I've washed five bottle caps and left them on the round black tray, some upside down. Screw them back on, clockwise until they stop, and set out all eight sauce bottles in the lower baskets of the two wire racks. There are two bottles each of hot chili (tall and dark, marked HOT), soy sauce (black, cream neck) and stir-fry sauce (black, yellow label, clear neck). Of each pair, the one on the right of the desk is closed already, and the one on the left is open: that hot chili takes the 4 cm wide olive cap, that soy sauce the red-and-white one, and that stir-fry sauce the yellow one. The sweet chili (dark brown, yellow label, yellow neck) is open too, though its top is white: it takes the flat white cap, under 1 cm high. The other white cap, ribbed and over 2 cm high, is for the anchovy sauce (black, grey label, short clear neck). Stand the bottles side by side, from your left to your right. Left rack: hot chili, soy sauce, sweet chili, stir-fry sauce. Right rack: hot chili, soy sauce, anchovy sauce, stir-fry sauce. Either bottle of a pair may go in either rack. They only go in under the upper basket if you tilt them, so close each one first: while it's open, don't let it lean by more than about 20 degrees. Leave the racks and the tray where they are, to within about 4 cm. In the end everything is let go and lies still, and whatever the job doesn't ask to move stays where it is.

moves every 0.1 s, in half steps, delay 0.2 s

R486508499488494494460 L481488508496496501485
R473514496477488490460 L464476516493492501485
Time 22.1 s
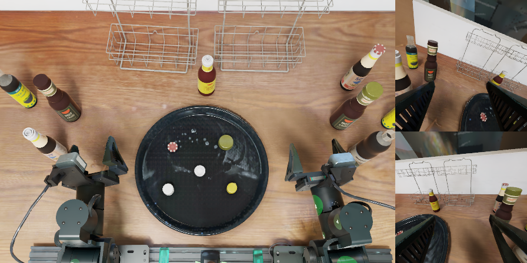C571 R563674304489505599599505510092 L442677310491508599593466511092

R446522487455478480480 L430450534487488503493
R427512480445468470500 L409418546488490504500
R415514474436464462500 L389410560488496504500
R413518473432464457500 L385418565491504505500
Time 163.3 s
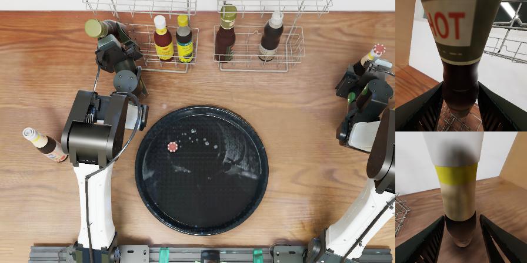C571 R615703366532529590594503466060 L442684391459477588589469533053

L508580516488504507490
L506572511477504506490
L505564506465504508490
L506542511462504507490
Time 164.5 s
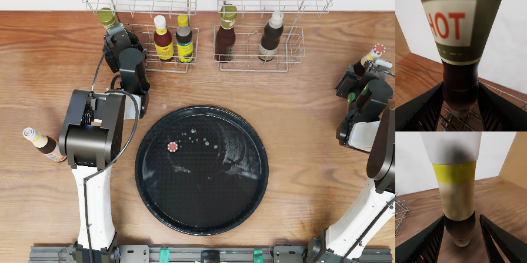C571 R615703366533529590594503465060 L443699397460514590590492542053

L504476512479504499490
L503488503489504499490
L501502494
L501506494
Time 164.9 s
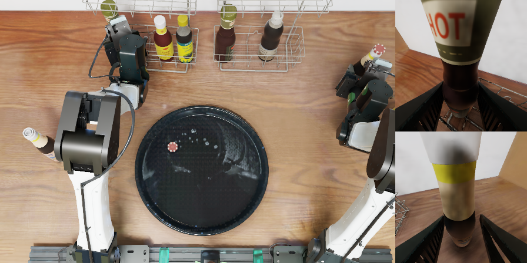C571 R615703366533529590594503465060 L444699399461526588591498541053

L499510493
L498518491494502499490
L500520490494502499490
L497520490494502499490
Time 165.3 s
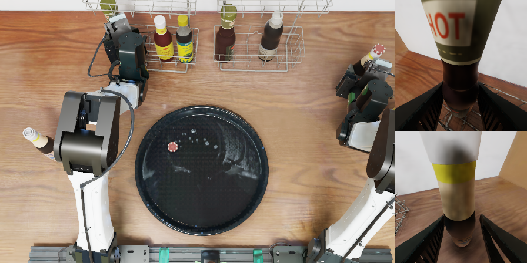C571 R615703366533529590594503465060 L444697399461524589591497540053

L497520490494500499490
L497518490
L499514493
L501508494
L500504497
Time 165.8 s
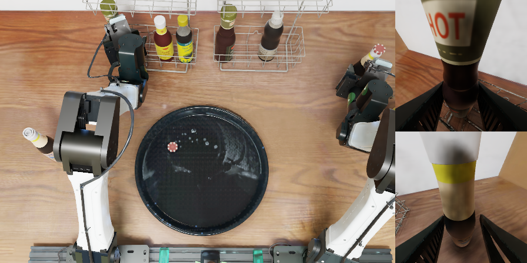C571 R615703366533529590594503465060 L444699398462526589591497540053

L500504497
hold
hold
R500498500502500499460 L500500500500500500514
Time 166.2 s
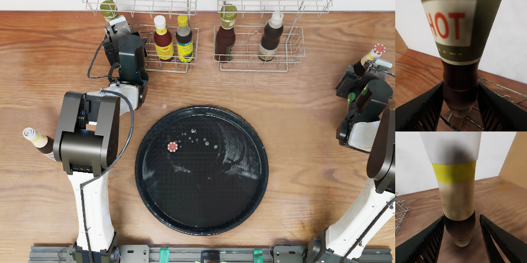C571 R615703366533529590594503465060 L444700398462526588591498540053

R500498500502500499460 L500502500499500498513
R502498499500500500460 L502502499499500498511
R500498500500500500460 L500516497
R500474500500500500460 L510532477493502501500
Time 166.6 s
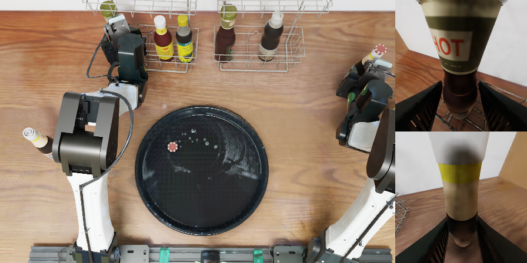C571 R615703366533528590594503465043 L444696398462524589591496540065

R499450498 L519530454493502501500
R499404498 L532528425491500502500
R498362501506500498490 L542514412
R491344508516498495490 L554508405487506503486
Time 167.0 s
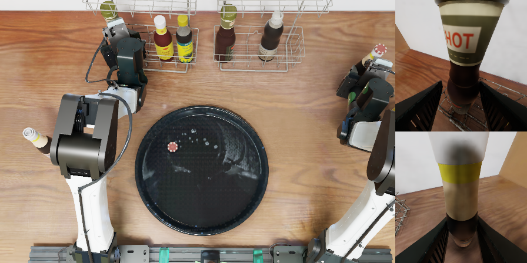C571 R614702365532535588593503465043 L444699393462526589591496541065

R485330517530496489490 L554510402477510503486
R454336517538492487490 L560516387453524505493
R417358508538488487490 L572518372436534503500
R371386494535484489490 L589510366428546500500
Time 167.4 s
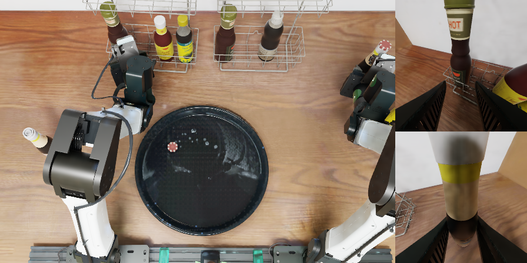C571 R612693363531537587594503465043 L452700375465538586593504536052

R343416478531482493490 L605506366427554495500
R335432469529484494490 L611512364422558493500
R339432466529486497490 L615510368421560492500
R346430466530490499490 L616500380424560489500
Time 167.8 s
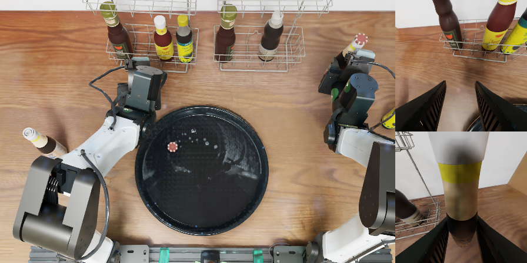C571 R583686361519525595598502480043 L465703344483579558598519504052

R350428465533492499490 L613498382424558489500
R356430465531492500490 L595506405430554490500
R363436464530494502490 L580518424434550492500
R389444474527496501490 L558548448445540493500
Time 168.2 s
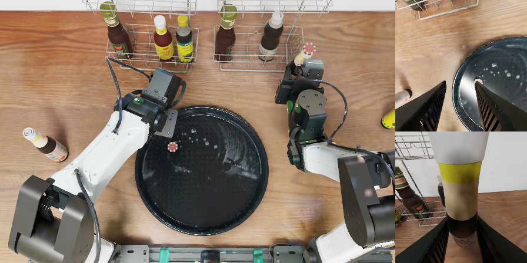C571 R557684357508517598600502491043 L477700325495596528596513475052

R412456484523498502490 L547562462457532494500
R451472509516502500490 L532566476471524496500
R471464531516502500490 L525562483482518497500
R486446550518504503490 L517546486487512497500
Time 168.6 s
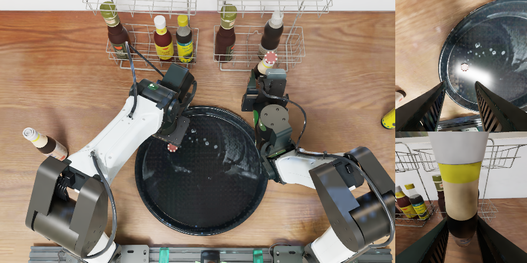C571 R538684353502511599600502498043 L483706320500600507592503460052

R491434556521502504490 L511540478486510501500
R494434541519502505490 L505538475485510504500
R497442525517500502490 L507538477485508504500
R503446516515500503490 L504536476485508504500
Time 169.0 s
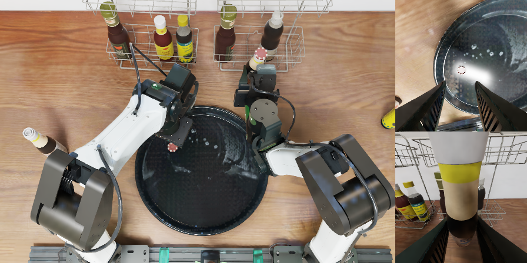C571 R536683359502508600600503498043 L484707320501600508591502459052

R501446514515500503490 L505536478485508504500
R501444514515500503490 L502530480487508503500
R500446513515500503490 L503516487493504501500
R500450513514500504490 L502506493
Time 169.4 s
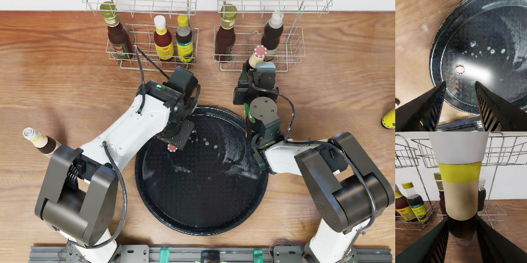C571 R536683359502508600600502497043 L484711318500600503590501457052

R498460507510500502490
R498470501507500502490
R499478498
R499480498
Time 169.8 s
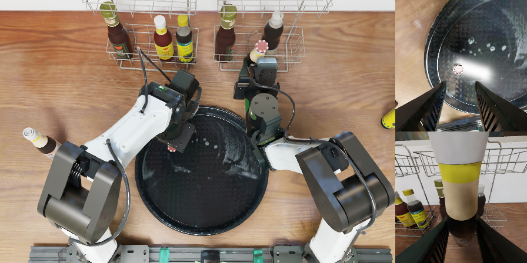C571 R536679361503504600600503497043 L485711318500600502590501456052

R499482498
R499486498
R500492500
hold
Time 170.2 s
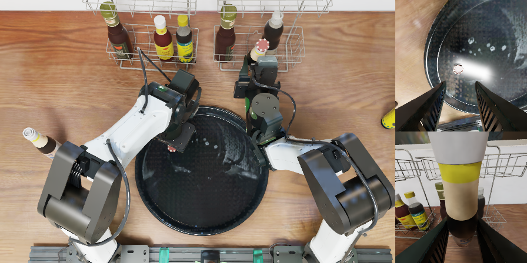C571 R536677361503503600600504497043 L485712317500600502590501456052

hold
hold
R504502515506500501490 L496518501
R508500529512502498490 L494534502
R509510559519502498490 L491552502
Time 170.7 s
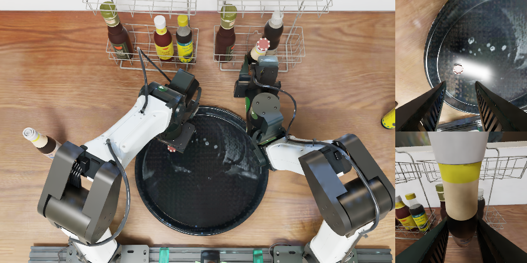C571 R537673361503498600600506497043 L485713317500600502590501456052

R506542580515500493490 L488558504498498501500
R501568574507498489490 L490550503
R497572559501496489490 L491540505
R494564546502496490490 L492528506
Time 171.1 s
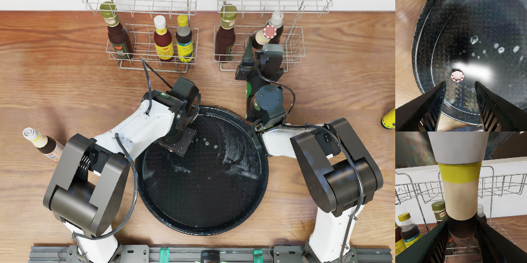C571 R539671372506483598600508495043 L484722317500600501590501456052

R493560545504496492490 L492524506
R494572541499496493490 L492516506
R496584537495496491490 L492506506
R497590528492496493490 L493500508
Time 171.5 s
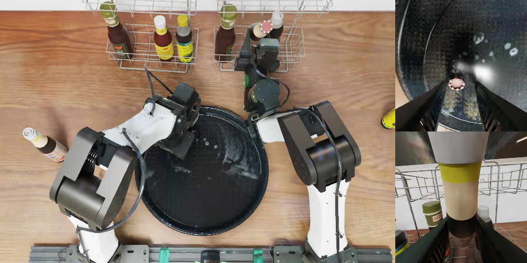C571 R538675379506476597600507495043 L484726316500600500590501455052

R497590525492496493490 L495498509
R496590521491496495490 L495498509
R495590519488496494490 L495500509
R498576520477496498490 L495500509
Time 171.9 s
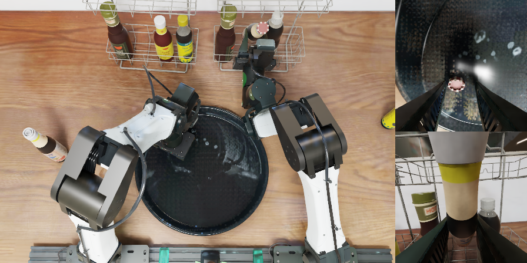C571 R538683384506476597600506496043 L484727316499600500590501455052

R499562521469496500490 L495500509
R501548520463496502490 L493500508
R501520514465496505490 L495500509
R500484513474498509490 L493500508
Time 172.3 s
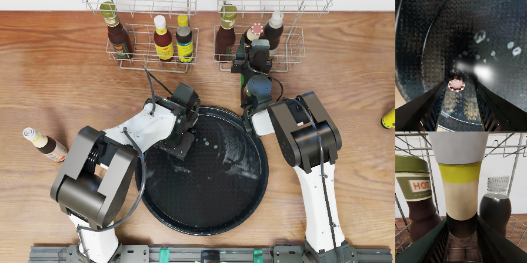C571 R538697387505498600600500495043 L484726316500600500590500456052

R500468513476498512490 L496500508
R500480516473498511490 L496500508
R501494514472500510490 L496500508
R503506513476500509490 L496500508
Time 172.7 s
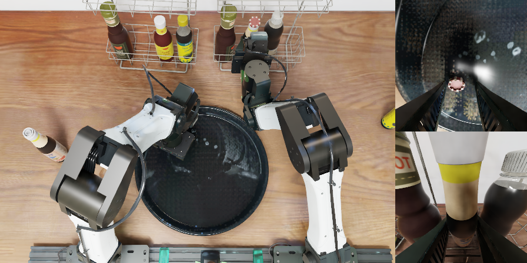C571 R538697389504515599600500496043 L484726316500600500590500456052

R502512509482500510490 L495500507
R502504506491500508490 L496500508
R501500502495500507490 L496500508
R502500499497500505490 L495500507
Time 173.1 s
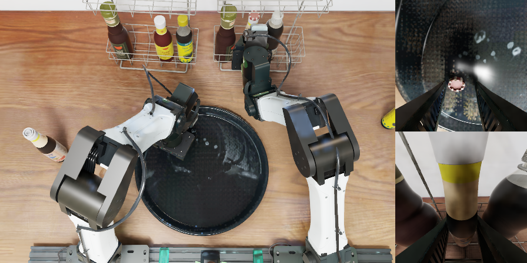C571 R538699391504527596600501496043 L484726316500600500590500456052

L495500507
L495500507
L495500507
L496500508
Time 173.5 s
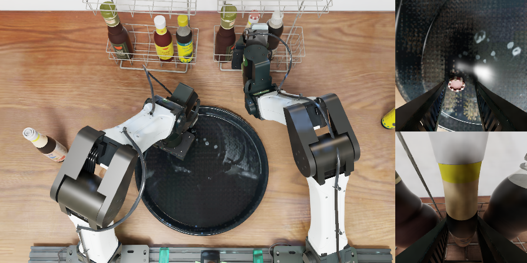C571 R538699391503528596600502496043 L484726316500600500590500456052

L495500507
L495500507
L496500508
L496500508
